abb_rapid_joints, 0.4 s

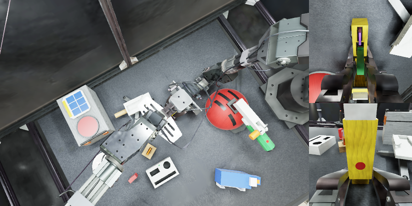R joints -43 39 34 -57 -72 15, 177 -24 21, -18 97 -15, 98 19 1, 29. L joints 21 21 3 -3 46 9, 175 -13 91, 7 -32 -95, 98 18 1, 11. Camera 131 52 753, 15 -8 -99, -51 -86 0
T_ROB_R: MoveAbsJ [-42.7,38.7,34.3,-57.0,-71.8,15.3], vmax, fine, tool0;
T_ROB_R: g_MoveTo 29.5;
T_ROB_L: MoveAbsJ [20.9,20.8,2.8,-2.7,46.2,8.8], vmax, fine, tool0;
T_ROB_L: g_MoveTo 11.1;

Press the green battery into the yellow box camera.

T_ROB_R: g_MoveTo 0.0;
T_ROB_L: MoveAbsJ [20.9,20.9,3.4,-3.0,44.9,9.1], vmax, fine, tool0;
T_ROB_L: g_MoveTo 0.0;
